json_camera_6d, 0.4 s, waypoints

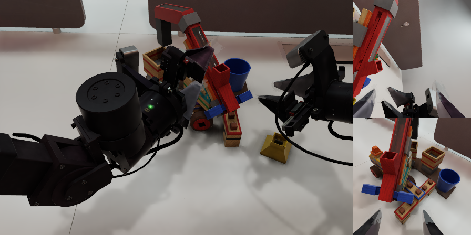R 168 -43 521, -64 -19 74, 70 -54 46, 47. L 39 -72 456, 60 -61 52, 14 -56 -82, 71. Camera 533, 2 -68 -74
{"right": {"position": [0.168, -0.043, 0.521], "rotation": [-0.315, -0.819, -0.480, 0.702, -0.541, 0.463], "gripper": 0.047}, "left": {"position": [0.039, -0.072, 0.456], "rotation": [-0.788, -0.565, 0.246, 0.142, -0.555, -0.819], "gripper": 0.071}}

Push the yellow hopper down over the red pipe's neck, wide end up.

{"right": {"position": [0.198, -0.021, 0.527], "rotation": [-0.453, -0.814, -0.363, 0.610, -0.580, 0.540], "gripper": 0.048}, "left": {"position": [0.062, -0.051, 0.424], "rotation": [-0.816, -0.440, 0.374, 0.030, -0.679, -0.733], "gripper": 0.072}}
